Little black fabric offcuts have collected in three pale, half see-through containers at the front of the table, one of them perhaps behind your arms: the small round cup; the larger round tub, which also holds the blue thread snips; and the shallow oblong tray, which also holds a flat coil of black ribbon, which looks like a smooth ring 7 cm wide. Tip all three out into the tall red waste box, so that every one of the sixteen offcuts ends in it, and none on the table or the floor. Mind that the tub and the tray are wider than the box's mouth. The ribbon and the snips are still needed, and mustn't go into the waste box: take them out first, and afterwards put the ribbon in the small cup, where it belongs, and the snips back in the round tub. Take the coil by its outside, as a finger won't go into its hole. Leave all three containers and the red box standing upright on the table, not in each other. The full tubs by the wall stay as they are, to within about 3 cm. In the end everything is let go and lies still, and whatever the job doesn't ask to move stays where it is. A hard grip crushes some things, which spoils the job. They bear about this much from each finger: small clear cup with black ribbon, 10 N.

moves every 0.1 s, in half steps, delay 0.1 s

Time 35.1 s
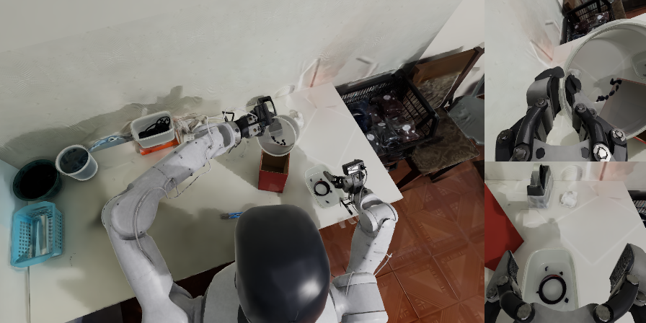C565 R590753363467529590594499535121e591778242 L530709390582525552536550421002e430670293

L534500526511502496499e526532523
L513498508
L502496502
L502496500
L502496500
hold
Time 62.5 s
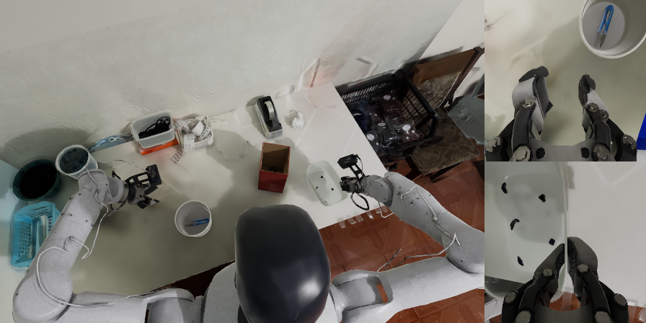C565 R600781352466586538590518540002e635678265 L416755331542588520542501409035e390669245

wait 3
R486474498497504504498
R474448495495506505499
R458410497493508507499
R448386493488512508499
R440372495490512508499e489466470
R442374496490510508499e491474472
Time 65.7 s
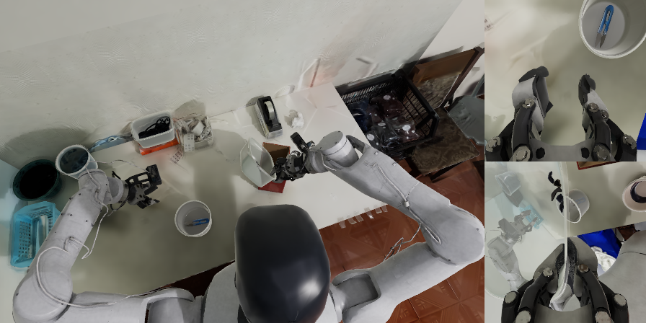C565 R522721338425566503557567452002e617662277 L416755331542588520542501409035e390669245

R527510517474502542499
R527512517474502542499
R530514515474500542499
R532510516474500542499
R531508518474502542499
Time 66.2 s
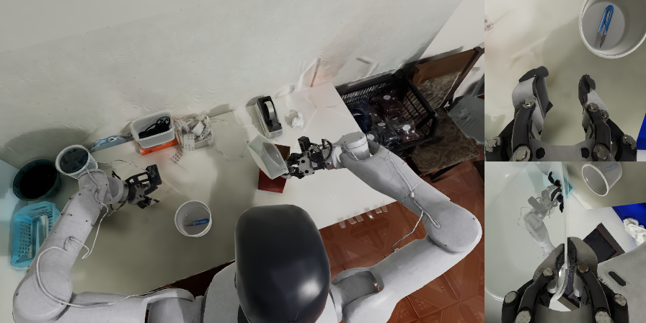C565 R528722342406532491530572437002e625677283 L416755331542588520542501409035e390669245

R531504518474502544499
R531502518474502542499
R526504515478500533499
R518506511483500525499
R509504506492500513499
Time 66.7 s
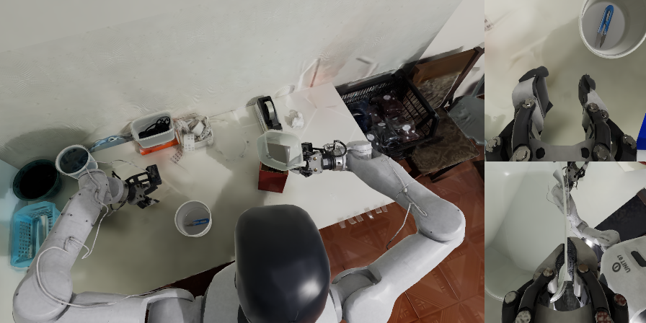C565 R535721345401498489507564424002e627688288 L416755331542588520542501409035e390669245

R504504503e504514501
Re505510497
hold
hold
hold
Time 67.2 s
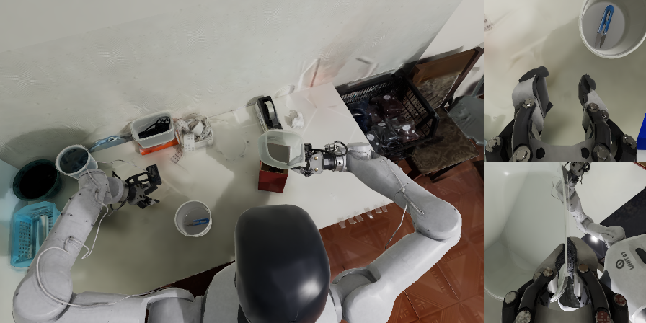C565 R535722346401496489506563423002e627690289 L416755331542588520542501409035e390669245

hold
hold
hold
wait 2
R512500500509498494499
R526502501519494485499
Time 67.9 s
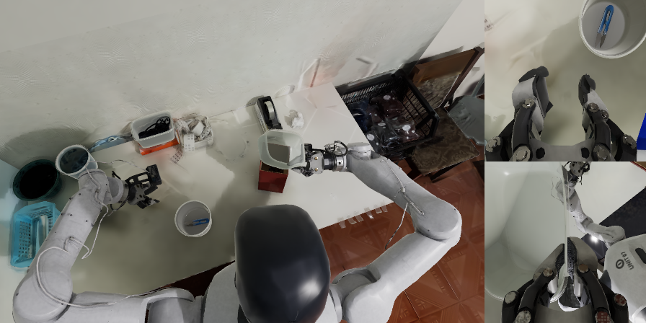C565 R536723346401499488509565424002e627689288 L416755331542588520542501409035e390669245

R548498504531492475499
R560500507538488466499
R566496508543488465499
R564500507542488467499e508484479
R562502507542488467499e510488479
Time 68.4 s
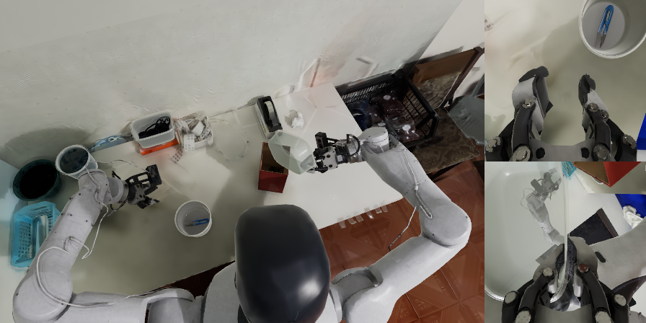C565 R551725346407532482537579451002e628684284 L416755331542588520542501409035e390669245

R562500507542486467499
R562502507542486467499
R564512507543488465499
R564526505541486465499
R560534505541486465499
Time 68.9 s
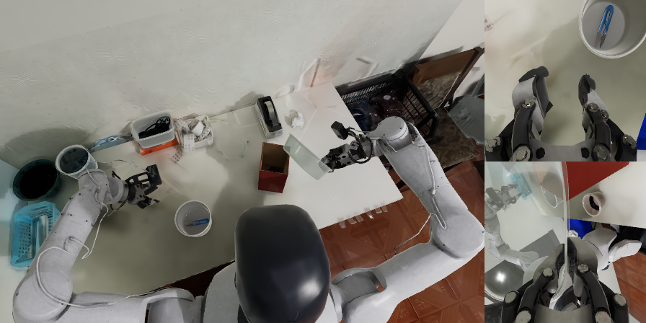C565 R566729349423563490563576484002e630681278 L416755331542588520542501409035e390669245

R560542503541486465499
R560542503540486467499
R557560502538488468499
R555578502538488470499
R549600499534486471499
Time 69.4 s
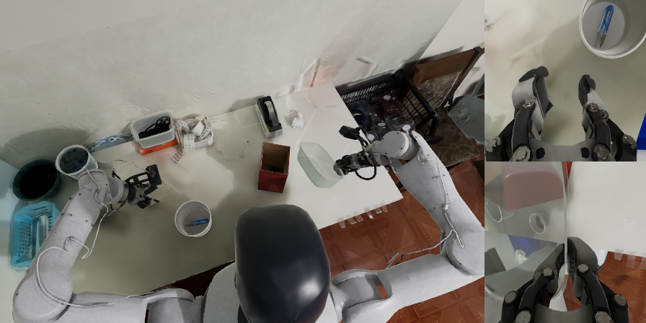C565 R585745352450586513586547519002e637684268 L416755331542588520542501409035e390669245

R547612498533488473499
R545618496531488473499
R541618495531488473499
R535614496529488477499
R527612495524490482499
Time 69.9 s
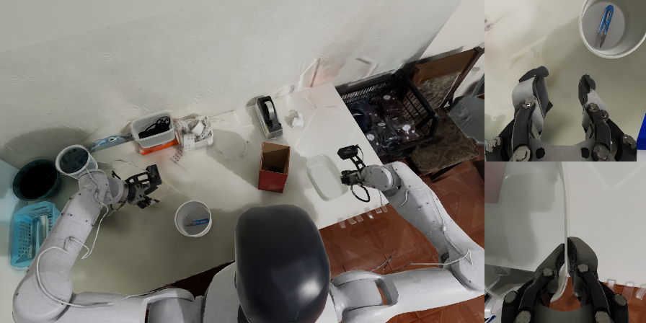C565 R599774353472589536592514537002e643698260 L416755331542588520542501409035e390669245

R513590496512494490499
R497570495
R498546498
R499532492
R499512496
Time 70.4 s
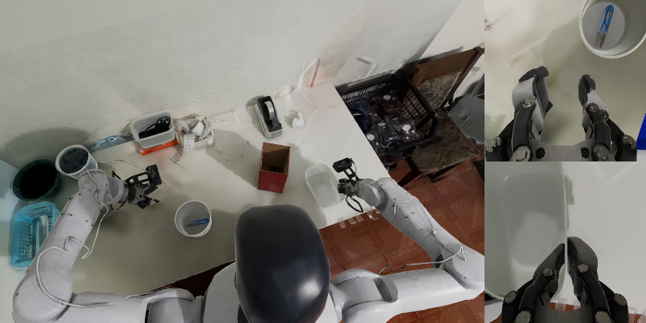C565 R601790353475588540591508540002e644704259 L416755331542588520542501409035e390669245

hold
hold
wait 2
R500502498500500500537
R500502498500500500537
R500484498500500502528
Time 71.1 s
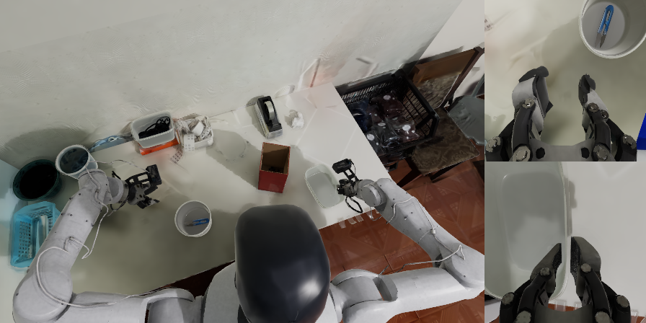C565 R601790353475588540591508540030e644707258 L416755331542588520542501409035e390669245

R501470496500500500508
R501432494
R501402492
R497398506507502507500
R501420508506500503500
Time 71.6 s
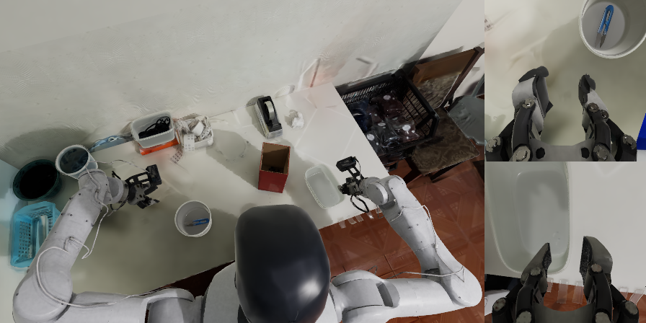C565 R602775350475589539591508540038e644722251 L416755331542588520542501409035e390669245

R498462502
R497482504
hold
hold
hold
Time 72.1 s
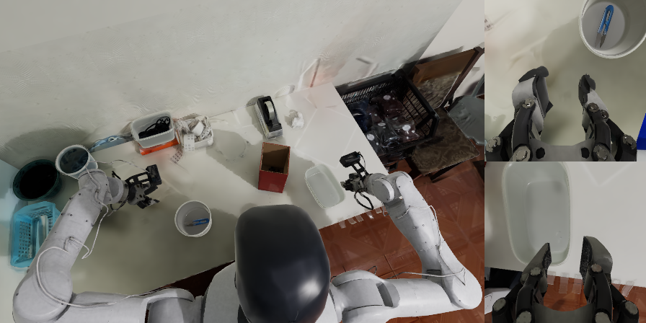C565 R602771350474588539591508541038e644722251 L416755331542588520542501409035e390669245

hold
hold
hold
hold
hold
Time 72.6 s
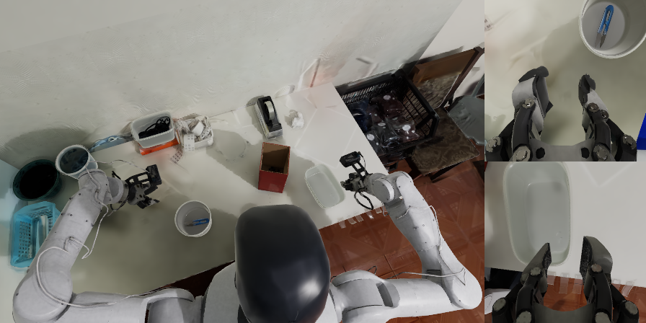C565 R602770350474588539591508541038e644722251 L416755331542588520542501409035e390669245

hold
hold
hold
hold
hold
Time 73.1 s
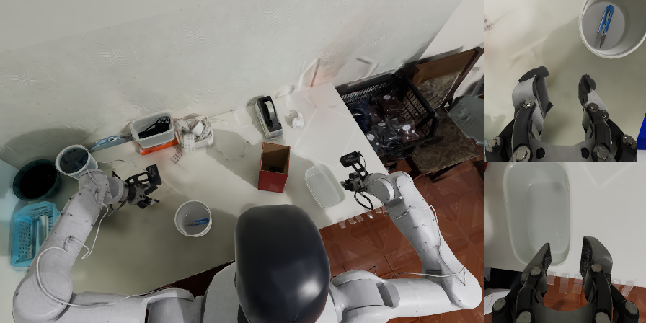C565 R602770350474588539591508541038e644722251 L416755331542588520542501409035e390669245

done
